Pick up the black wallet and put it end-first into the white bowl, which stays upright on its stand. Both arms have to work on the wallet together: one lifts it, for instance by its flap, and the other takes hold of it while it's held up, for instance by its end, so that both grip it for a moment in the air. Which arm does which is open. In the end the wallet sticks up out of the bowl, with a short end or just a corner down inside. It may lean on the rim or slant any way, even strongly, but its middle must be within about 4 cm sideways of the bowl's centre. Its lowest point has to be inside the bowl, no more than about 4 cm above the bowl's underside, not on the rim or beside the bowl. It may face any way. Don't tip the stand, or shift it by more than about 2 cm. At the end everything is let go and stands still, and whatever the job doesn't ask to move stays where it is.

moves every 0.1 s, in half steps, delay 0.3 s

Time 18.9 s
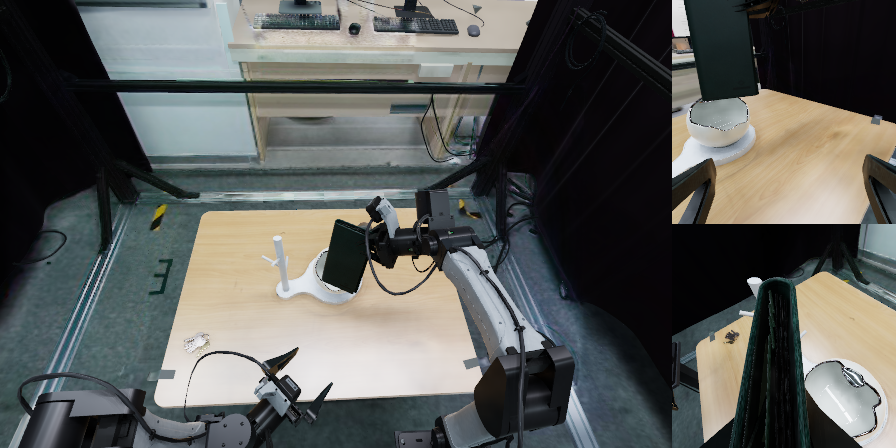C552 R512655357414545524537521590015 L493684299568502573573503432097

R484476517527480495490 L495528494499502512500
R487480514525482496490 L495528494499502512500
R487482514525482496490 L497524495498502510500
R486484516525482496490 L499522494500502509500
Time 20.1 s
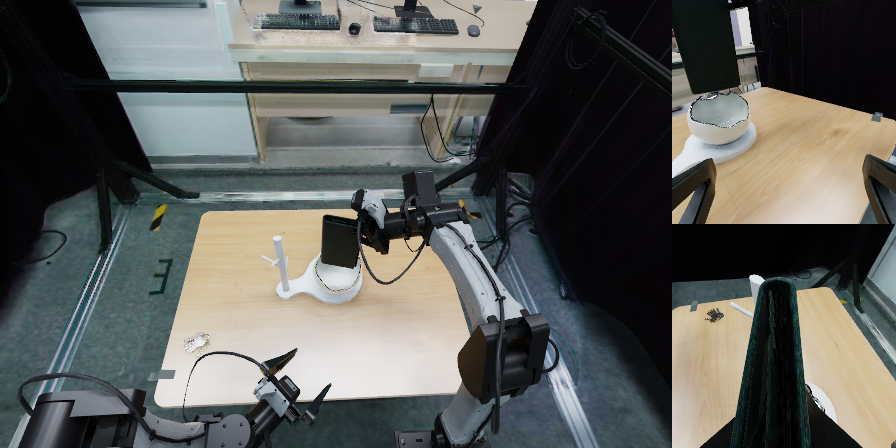C552 R508655363414548519519495598015 L493685299569502573573503431097

R493484504505496502490 L500522496500502509500
R495484503505496502490 L500522496499502507500
R495484503505496504490 L498522496499500507500
R495484503505496504490 L500520496499500507500
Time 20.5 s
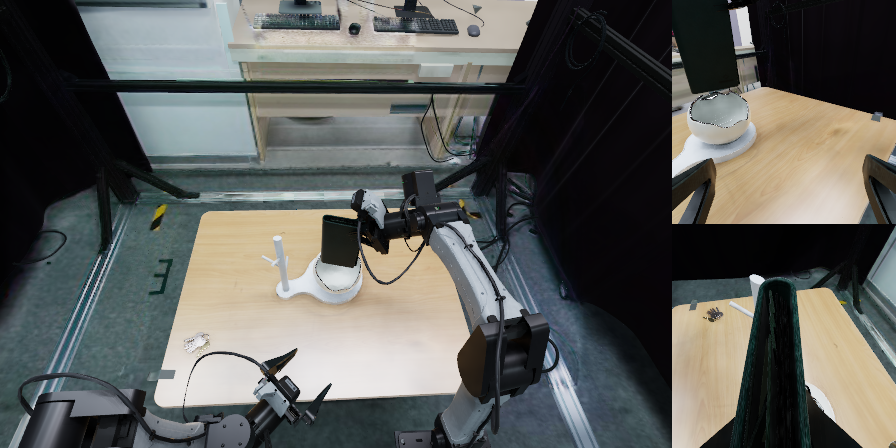C552 R508655363414548519518495598015 L493685298569502573573503431097

R495484503505496504490 L500520496500500509500
R495482503505496504490 L498518496499502507500
R495484503505496504490 L499518498499502507500
R495484503505496504490 L499518498499502507500
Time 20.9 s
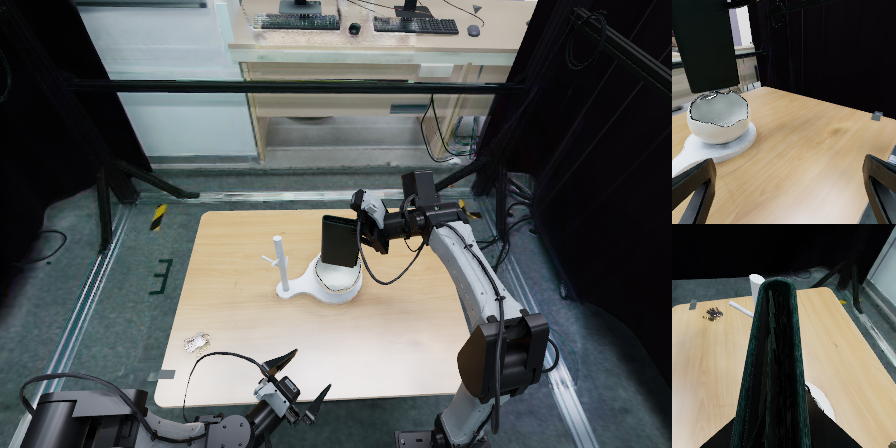C552 R508655363414548519518495598015 L493685298569502573573504431097

R495484503505496504490 L501518497499502507500
R495484503505496504490 L501518497499502507500
R495484503505496504490 L501518497499502507500
R495484503505496504490 L501518497499502507500
R496486500504496503490 L499518498499502507500
R496492500 L499516498499500507500
R497496499 L499512498
L501510497
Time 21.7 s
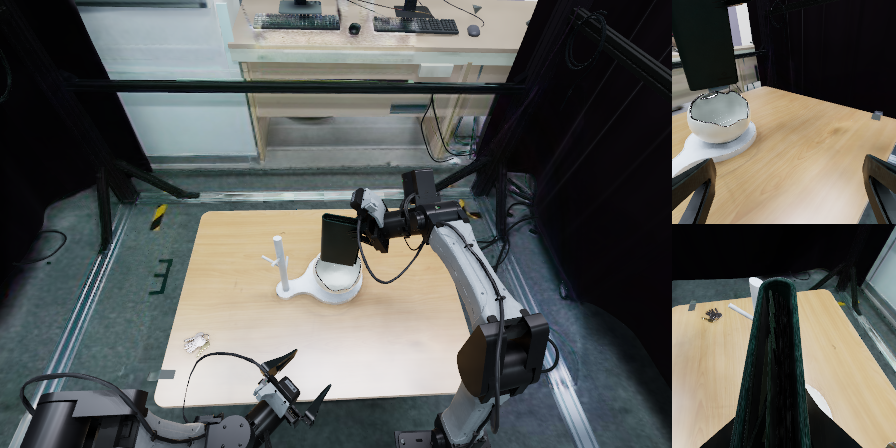C552 R508654363414547519518493598015 L492686298568503573573504431097

R498500496 L501508497
R498500496 L501508497
R498500496 L501506497
R498500496 L501506497
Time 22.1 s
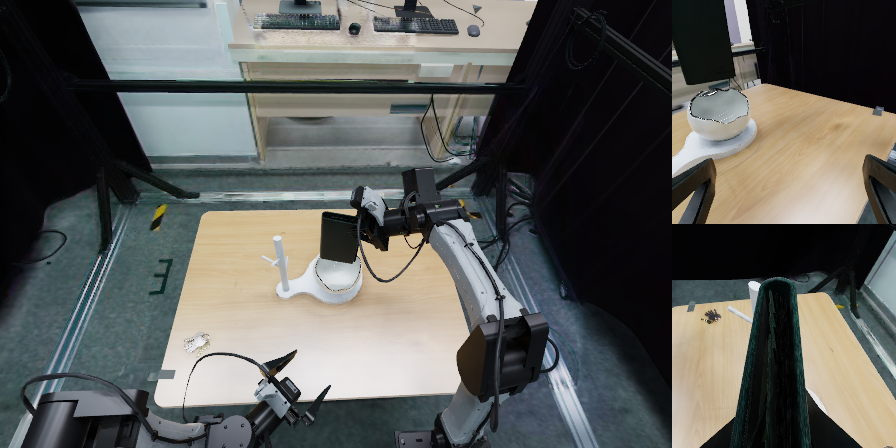C552 R508653364414547519518492598015 L492687298569504573572505431097

R498500496 L500504500
R498500496 L500504500
L498504501
hold
L498504501
L500504500
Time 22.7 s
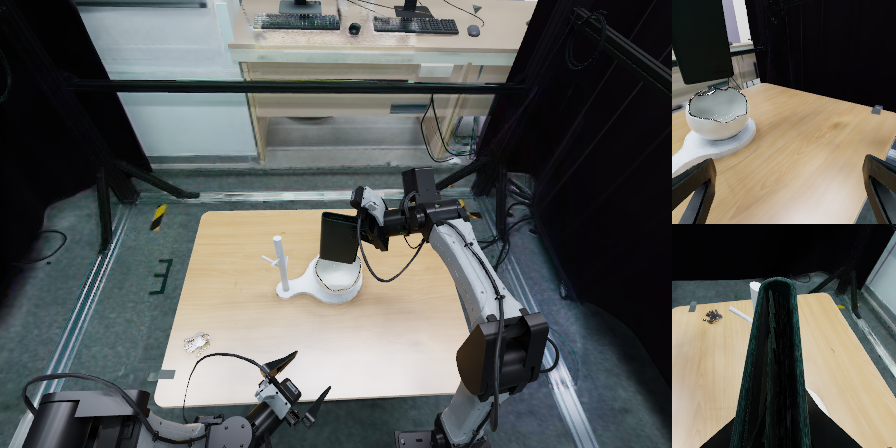C552 R508653364413546519517493598015 L492687298569504572572505431097

R502508504497500499490 L500504500
R505516506496502500490
R503538514490502498490
R502556521485502497490 L500504500
R502572526480502497490
R502576526480502497490
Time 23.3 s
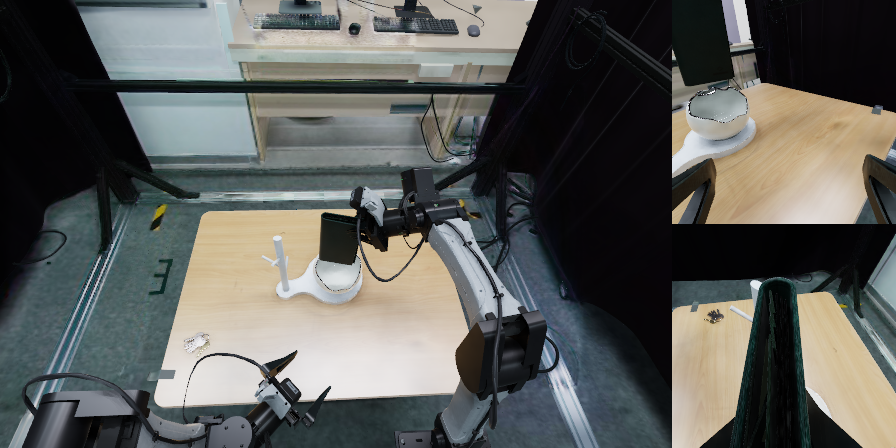C552 R507654364413547517517494598015 L492687298569505573572505431097

R502570521482502496490
R503568519482502496490
R507558521484500499490
R509550527487498500490
